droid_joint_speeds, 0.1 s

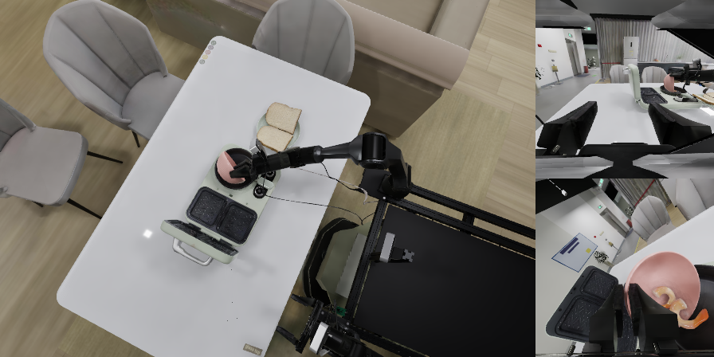R joints 20 119 -78 -36 -34 77, 540 -35 177, 78 61 -16, 31 -59 -74, 5. L joints 0 -1 3 5 4 -4, 184 286 193, 100 -3 -3, -3 -100 -4, 83. Camera 301 187 1202, 12 -24 -96, -90 -44 0

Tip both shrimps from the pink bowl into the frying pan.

[-0.13, 0.11, 0.03, 0.01, -0.46, 0.50, 1.00, 0.00, 0.00, 0.00, 0.00, 0.00, 0.00, 0.00]
